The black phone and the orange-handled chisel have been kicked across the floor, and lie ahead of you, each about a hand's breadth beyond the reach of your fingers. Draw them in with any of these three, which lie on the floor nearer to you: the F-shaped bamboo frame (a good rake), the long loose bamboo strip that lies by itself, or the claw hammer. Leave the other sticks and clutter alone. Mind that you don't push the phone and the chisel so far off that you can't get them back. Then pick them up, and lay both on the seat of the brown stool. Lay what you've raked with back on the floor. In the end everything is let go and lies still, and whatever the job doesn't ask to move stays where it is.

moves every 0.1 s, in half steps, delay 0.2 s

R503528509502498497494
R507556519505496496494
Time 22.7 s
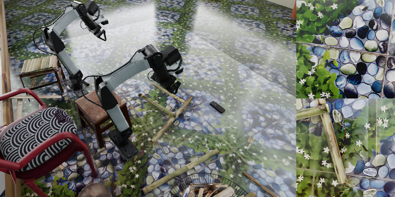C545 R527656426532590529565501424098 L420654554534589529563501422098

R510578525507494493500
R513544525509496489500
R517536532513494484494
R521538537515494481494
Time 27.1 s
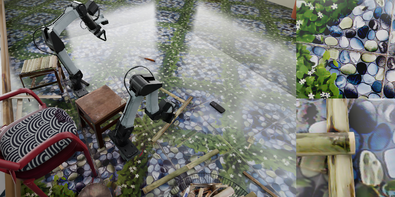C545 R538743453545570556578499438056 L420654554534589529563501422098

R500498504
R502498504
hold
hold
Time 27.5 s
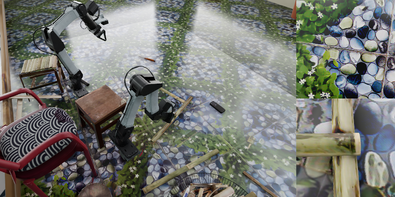C545 R537743454544569557579500439056 L420654554534589529563501422098

hold
R513524513
R520550525
R524568532500498500500
R519546522
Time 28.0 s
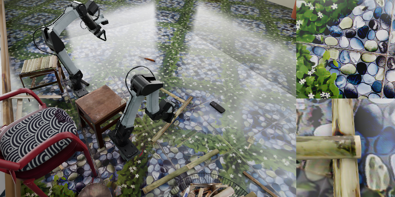C545 R538745455544569557579500439056 L420654554534589529563501422098

R516534513503500495500
R512528508504500493500
R509536504
R504536500
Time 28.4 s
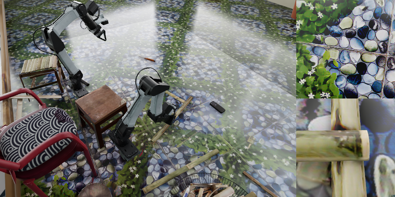C545 R540755458542570557580501440056 L420654554534589529563501422098

R506518502
R508510503
R506510502
R503516499
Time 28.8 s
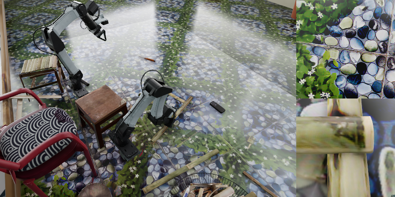C545 R540761458542570557580501440056 L420654554534589529563501422098

R499520497
R499514497
R501512498
R501512498
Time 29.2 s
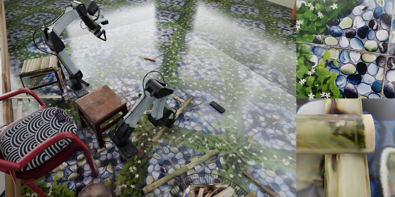C545 R541763459543569558580500440056 L420654554534589529563501422098

R499512497
R498508496
R498504496
hold
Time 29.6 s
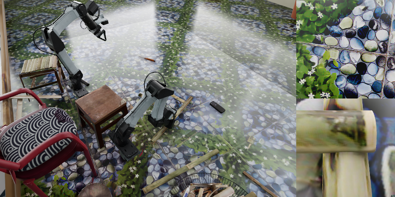C545 R541765459543569558580500440056 L420654554534589529563501422098

R498502496
R498502496
R498504496
R498504496
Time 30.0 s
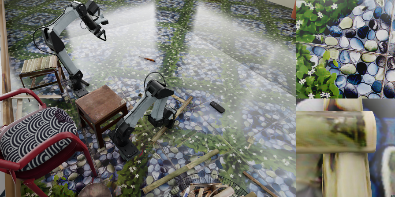C545 R541765459544568558580500440056 L420654554534589529563501422098

R498504496
R498502496
R498502496
R498502496
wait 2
R499502497497502501460
R499500497498502499460
R499502497497502501464
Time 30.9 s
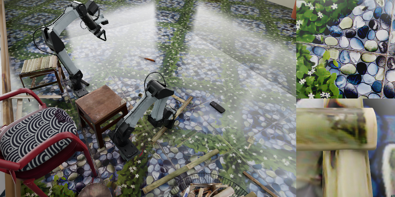C545 R541765459544569558580500440056 L420654554534589529563501422098

R499502497499500502470
R500502500499500502470
R500502500500500500470
R501502498
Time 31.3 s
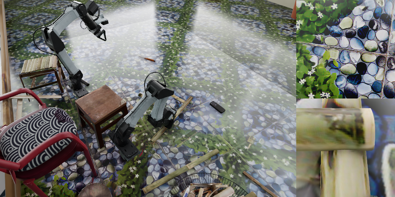C545 R541765459544569558580500440031 L420654554534589529563501422098

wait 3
R501494498
R500486500
R500470500
R501454498
R502432501
R506416506
R513402513505500496490
R518394516507500493490
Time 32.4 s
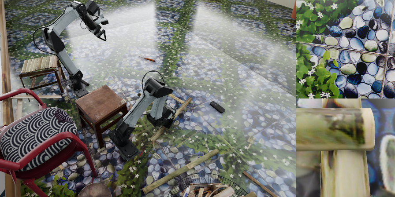C545 R539762457542572556580500440031 L420654554534589529563501422098

R517416518508498491490
R512444515507498493490
R507470512505498496490
R505476510507498497490
